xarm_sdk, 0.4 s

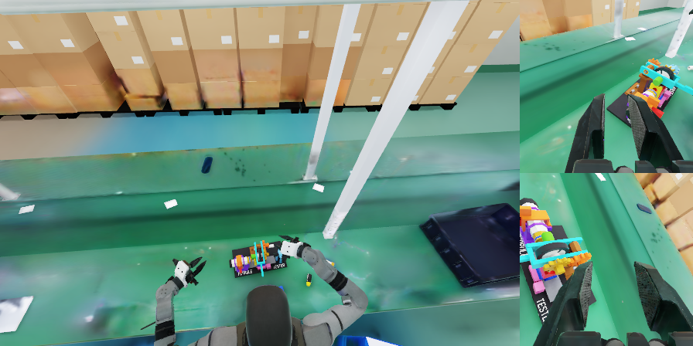R 332 -76 246, 61 67 -42, 76 -36 53, 37. L 280 252 234, 73 -64 -23, -66 -75 0, 20. Camera -47 25 1129, 66 -4 -75, -7 -100 -1
right.set_servo_cartesian([331.9, -76.4, 246.3, 128.1, -47.2, 107.8])
right.set_gripper_position(380)
left.set_servo_cartesian([280.2, 251.6, 233.6, -179.9, -76.7, -41.3])
left.set_gripper_position(205)

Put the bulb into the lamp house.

right.set_servo_cartesian([305.4, -79.2, 221.8, 131.4, -34.2, 120.2])
right.set_gripper_position(371)
left.set_servo_cartesian([280.2, 251.7, 233.6, -179.8, -76.6, -41.4])
left.set_gripper_position(199)
